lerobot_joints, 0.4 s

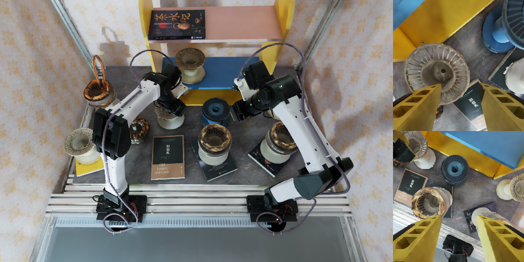R joints 26 82 97 -82 1 0, 271 -174 282, 35 16 -92, 43 -90 0, 56. L joints -24 113 100 -62 3 8, 387 98 132, 21 -15 -97, -58 -82 1, 59. Camera -177 -13 949, 48 1 -87, 0 -100 -1
{"right_j1.pos": 25.7, "right_j2.pos": 82.3, "right_j3.pos": 97.4, "right_j4.pos": -81.9, "right_j5.pos": 1.1, "right_j6.pos": 0.2, "right_grip.pos": 60, "left_j1.pos": -23.7, "left_j2.pos": 113.2, "left_j3.pos": 100.2, "left_j4.pos": -61.7, "left_j5.pos": 2.8, "left_j6.pos": 8.4, "left_grip.pos": 63}

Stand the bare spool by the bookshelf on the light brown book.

{"right_j1.pos": 25.7, "right_j2.pos": 82.3, "right_j3.pos": 97.4, "right_j4.pos": -81.9, "right_j5.pos": 1.1, "right_j6.pos": 0.2, "right_grip.pos": 60, "left_j1.pos": -24.1, "left_j2.pos": 114.7, "left_j3.pos": 99.5, "left_j4.pos": -59.8, "left_j5.pos": 2.6, "left_j6.pos": 8.0, "left_grip.pos": 62}
